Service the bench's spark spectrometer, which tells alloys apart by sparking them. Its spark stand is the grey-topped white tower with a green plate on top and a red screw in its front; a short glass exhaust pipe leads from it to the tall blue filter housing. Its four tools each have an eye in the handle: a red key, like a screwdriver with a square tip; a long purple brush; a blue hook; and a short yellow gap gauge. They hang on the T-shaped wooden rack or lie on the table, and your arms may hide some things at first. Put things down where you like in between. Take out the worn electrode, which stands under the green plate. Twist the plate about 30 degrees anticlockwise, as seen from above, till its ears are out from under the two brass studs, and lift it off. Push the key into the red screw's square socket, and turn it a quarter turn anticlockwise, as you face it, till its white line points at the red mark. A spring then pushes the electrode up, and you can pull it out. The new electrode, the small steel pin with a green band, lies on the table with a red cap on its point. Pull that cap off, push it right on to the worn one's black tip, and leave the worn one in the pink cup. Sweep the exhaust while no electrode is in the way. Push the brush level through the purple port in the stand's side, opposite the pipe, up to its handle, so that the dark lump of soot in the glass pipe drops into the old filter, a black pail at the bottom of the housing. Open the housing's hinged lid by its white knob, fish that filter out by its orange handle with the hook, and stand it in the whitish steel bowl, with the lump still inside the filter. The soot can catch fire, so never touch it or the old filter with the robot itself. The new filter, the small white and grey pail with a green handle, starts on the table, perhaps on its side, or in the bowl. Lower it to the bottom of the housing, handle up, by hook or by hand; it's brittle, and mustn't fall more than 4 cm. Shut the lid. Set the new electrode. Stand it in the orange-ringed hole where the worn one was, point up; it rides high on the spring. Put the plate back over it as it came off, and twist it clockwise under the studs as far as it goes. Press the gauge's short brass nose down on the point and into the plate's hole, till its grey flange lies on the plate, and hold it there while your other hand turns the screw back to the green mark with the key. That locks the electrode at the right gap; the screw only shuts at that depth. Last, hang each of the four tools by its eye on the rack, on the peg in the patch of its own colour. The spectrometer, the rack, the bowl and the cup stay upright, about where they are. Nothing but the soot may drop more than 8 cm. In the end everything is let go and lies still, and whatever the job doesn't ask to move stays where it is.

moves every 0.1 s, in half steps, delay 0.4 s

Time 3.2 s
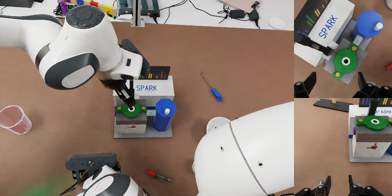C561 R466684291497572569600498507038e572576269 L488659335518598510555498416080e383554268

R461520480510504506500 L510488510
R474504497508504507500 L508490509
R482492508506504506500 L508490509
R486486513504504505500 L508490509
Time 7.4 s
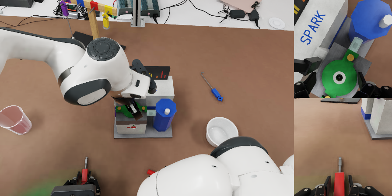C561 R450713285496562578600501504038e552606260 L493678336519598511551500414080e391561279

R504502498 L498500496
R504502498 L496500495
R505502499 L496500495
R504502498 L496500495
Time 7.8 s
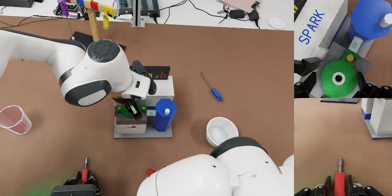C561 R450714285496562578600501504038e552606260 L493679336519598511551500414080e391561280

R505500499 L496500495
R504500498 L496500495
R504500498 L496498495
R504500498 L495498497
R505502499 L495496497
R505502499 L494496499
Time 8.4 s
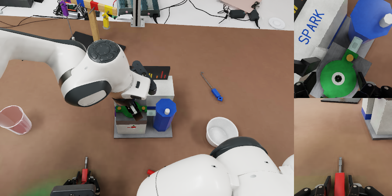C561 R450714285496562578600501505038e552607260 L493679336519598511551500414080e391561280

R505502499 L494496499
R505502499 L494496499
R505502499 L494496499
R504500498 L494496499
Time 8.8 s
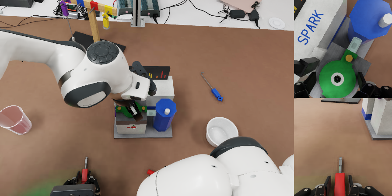C561 R450714285496562578600500505038e552607260 L493679336520597511551500414080e391561280

L494496499
L494496499
L494496499
L494496499
L496496500
hold
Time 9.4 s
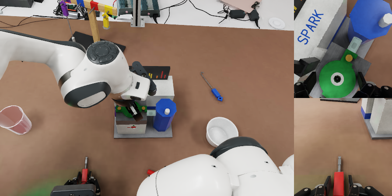C561 R451714285497563578600500504038e552607260 L493680336520597511551500414080e391561279

hold
hold
hold
hold
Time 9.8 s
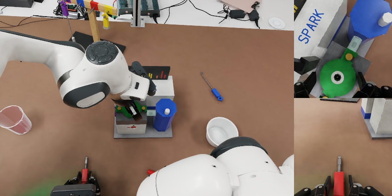C561 R451714285497563578600500504038e552607260 L493679335519597512551500414080e391561279

R500498500500498500462 L499502502497500501460
R500498500500498500462 L500502500497500501460
R500498500500500500465 L500502500498500499460
R500498500500500500480 L499498502500500500460
R500498500500500500481 L501498503500500500460
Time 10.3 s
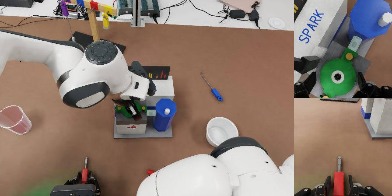C561 R451714285497563578600500504037e552607260 L493679335519597512551500414079e391560279

R500498500500500500481 L501498503500500500460
hold
hold
hold
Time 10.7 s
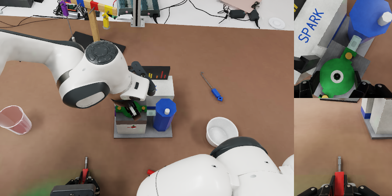C561 R451714285497563578600499504020e552606260 L492679335519597512551500414068e391560279

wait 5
R510472499 L498496503499486502490
R519446499499500497490 L494496506501470503490
R539416504 L493496505501452503490
R559396509498500499490 L489494503501440505490
R598404518497498501490 L489494503501444505490
R629420524496498502490 L491494504501452505490
R655448532 L489496503501460505490
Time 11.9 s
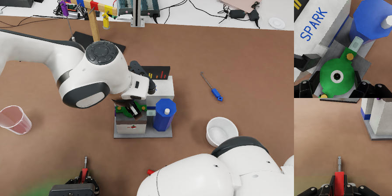C561 R451710285498563577600499504020e553602261 L492679335518598513562499421068e391560278

R664470535 L489496503502464504490
R661486541500498507490 L491496504502474504490
R653492543500498507490 L491496504502482504490
R636494544503498506490 L494488499500492504490
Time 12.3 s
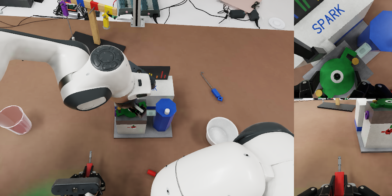C561 R459697287499564577600498503020e560590263 L492678335513598517579500439068e392560277

R620494549503496506490 L499482495498498503490
R593492547503496506490 L502464489496502502490
R571494546505496507490 L503448488
R543492530504496509490 L476420470
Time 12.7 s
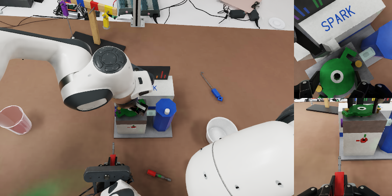C561 R480695295500564577600497503020e571576267 L492677336511598519587500450068e392559275

R521494515504494509490 L455400451497504498490
R508494502503494511490 L409402438497506498490
R501494498503494511490 L365414431497506498490
R501494498503494511490 L330458454499504497490
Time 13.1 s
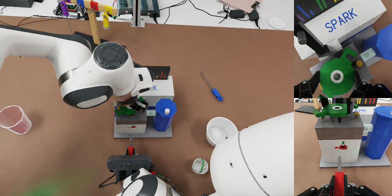C561 R493695302502564577600496501020e579569268 L491673336509598519588502452068e390558273

R500494500504492509490 L315494480503504495490
R500494500504492509490 L328550518503504495490
R500494500504492509490 L351592545501504494490
R501494498502494508490 L385628567500506496490
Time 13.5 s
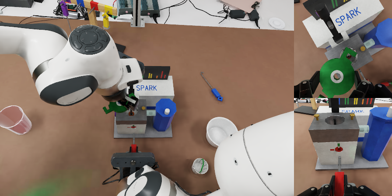C561 R495695303502564577600496500020e580568268 L477658330509598517588501452068e379552259

R501494498502494508490 L412648580499506497490
R503494499502494508490 L447662592
R500494500502496508490 L471672601499504497490
R499494502502496508490 L495674596
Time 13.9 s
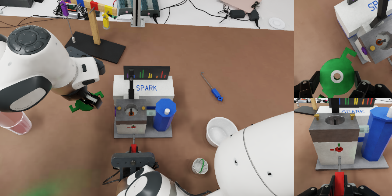C561 R495695303501564577600496501020e580568268 L450666335509598520588502453068e371550251

R499494502503496506490 L508672590
R499496502501496505490 L521648568
R499496502501496505490 L526624547
R499496502501496505490 L530594529
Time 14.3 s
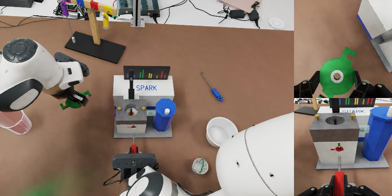C561 R495695303501564577600497502020e581568268 L439687347509597520589501454068e376553266

R499496502501496505490 L528570516
R499496502501496505490 L527550509
R502496501501496505490 L524538507
R503496499 L521534508
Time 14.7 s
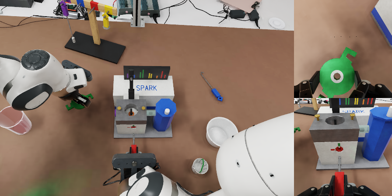C561 R495695303501564577600497502020e581568268 L438706355509598518588500453068e383560284

R503496499 L519536507
R501496498 L516532500
R499496497 L513528494
L515524495
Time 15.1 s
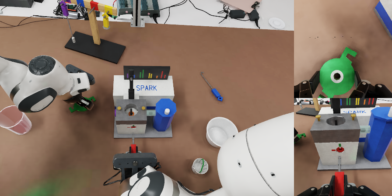C561 R495695303498563577600499503020e581567268 L439711355510598518588500453068e386564288

L515518495
L514516496
L514516496
L514516496
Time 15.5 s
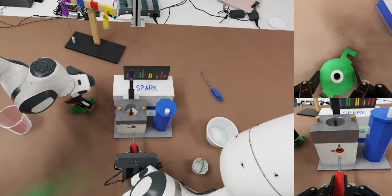C561 R495695303497563578600500504020e582567268 L439713355509598519588500453068e387565289

L514516496
L514516496
L513516498
L511516497
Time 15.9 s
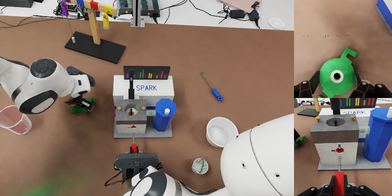C561 R495694303497563578600500504020e582567268 L439713355509598519588500453068e387565289

L506514497
L504510500
L503506502
L503504502
L503504502
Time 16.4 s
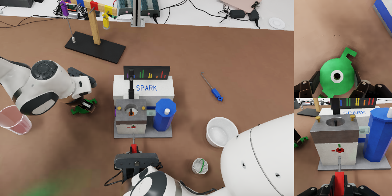C561 R495694303497563578600500504020e582567268 L440715354510598519588500452068e388565290

L503504502
L503504502
L503504502
L503502502
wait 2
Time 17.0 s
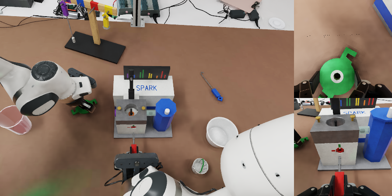C561 R495694303497563578600500504020e582567268 L440715354510598519588500452068e388566290

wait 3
R498504508499502497490 L501502503500498500514
R495506516498504496490 L500502500500498500512
R494508522497506494490 L500502500500498500512
R494508526495506493490 L500502500500500500506
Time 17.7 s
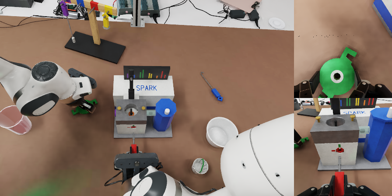C561 R495694303497563578600500504020e582567268 L441715354511598519588500452068e388566290

R490506529495506493490 L496474491
R490506529496506491490 L492444482497500501500
R490508522496504491490 L490440481
R490512513496504491490 L490416473493506500500
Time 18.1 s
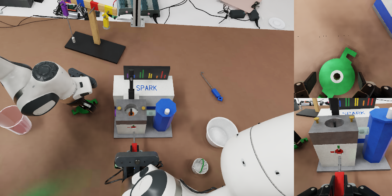C561 R496694305498563578600500503020e582567268 L441715354511598520588500453080e388566290

R492514507496502491490 L489400468493514500500
R493516505496502491490 L487394462491520499500
R493516505496502491490 L493390457490530501500
R493516505495502493490 L500392452488538500500
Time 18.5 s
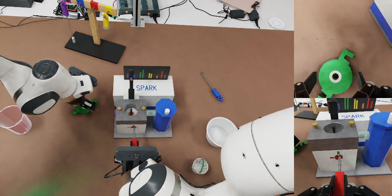C561 R495693308499563578600500501020e583567269 L442710355511597519588499453079e386564288

R493516505495502493490 L501412454488536500500
R494516503495504493490 L507414453488540497500
R495514501495504493490 L510414455488542497500
R496512500497504494490 L510428462489536496500
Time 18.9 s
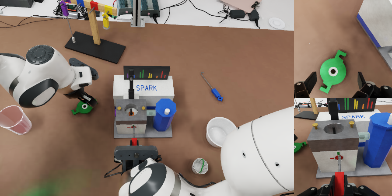C561 R495693309499563578600500501020e583567269 L445697352514598514582496443079e381558280

R498510499497504494490 L515422462489538496500
R498510499497504494490 L520416458488542493500
R498510499497502494490 L516426461488538493500
R498510499497502494490 L521420459489540491500
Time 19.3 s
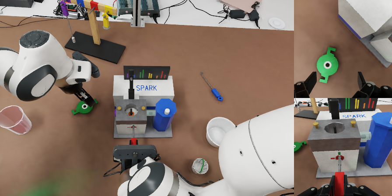C561 R495693309499563578600499501020e582567270 L447687348516598507572493431079e378555273

R498510499497504494490 L524416454488544488500
R498510499497504494490 L522428458490538490500
R498510499497504494490 L526422455489540487500
R498510499497504494490 L530418453488544484500
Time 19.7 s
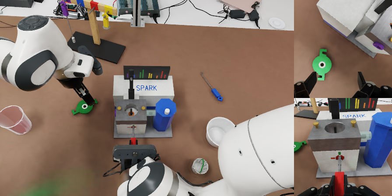C561 R495694309499563578600499501020e582568270 L451677345519598500559489420079e377553268

R498508499497504494490 L526428455490538485500
R498508499496502495490 L532422454490540485500
R497506498 L535416451489544482500
R499504497 L532428454491538483500
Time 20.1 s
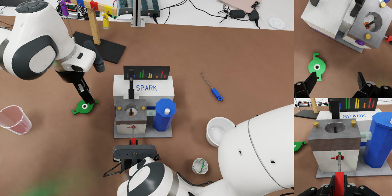C561 R495694309500563577600499501020e582568270 L456666341522597491541483411079e376552264

R499504497 L537422452490540481500
L542420448490544478500
L535430451490538481500
L543426451490540478500
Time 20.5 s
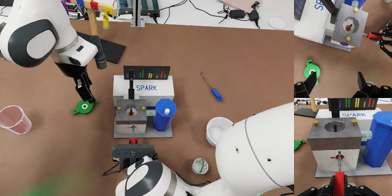C561 R495694309501564577600497501020e581568270 L460658337524596485527478406079e376551262

L546422448489544475500
L542434452491538476500
L546430453492540474500
L551426449491542472500
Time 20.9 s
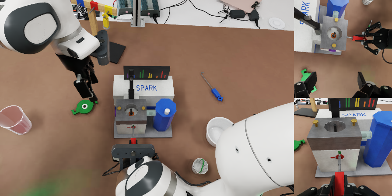C561 R495694309502564577600497500020e581568270 L465648333527593477507474404079e376551262

L544436452492538474500
L548432449490540473500
L553428445491542472500
L547438451491538472500
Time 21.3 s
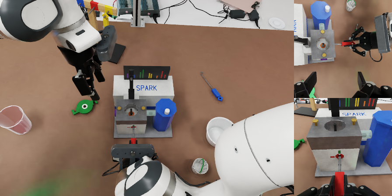C561 R495695309502564576600496500020e581568270 L470640329530591470491472405079e376551262

L553436448492540470500
L554436446490542469500
L550444450491538472500
L550448450491536472500
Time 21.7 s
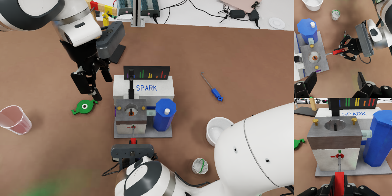C561 R494695309502564576600496500020e581569270 L476629323533587463471472409079e377551261

L546454453491532472500
L543458453493530473500
L539462458493528475500
L534466462494524478500
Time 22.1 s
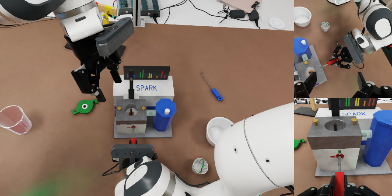C561 R494695309502564576600496500020e581569270 L481623318535583458457474414079e377551262

L529468466493522480500
L525472468492520482500
L523474469492520482500
L523476469491520483500
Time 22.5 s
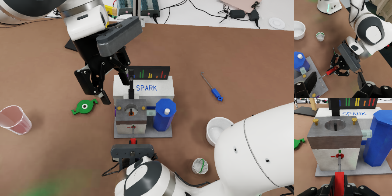C561 R494695309502565576600497500020e581569270 L485619314537580453446478419079e378552262

L524476467494518483500
L523478469493516484500
L520480474495514485500
L515482479494512487500
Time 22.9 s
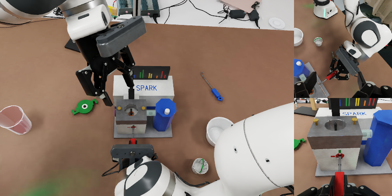C561 R494695309502565576600497500020e581569270 L487616311538579451441480422079e378552263

L513484482494512487500
L513484482493510489500
L513484482493510489500
L513484482493510489500
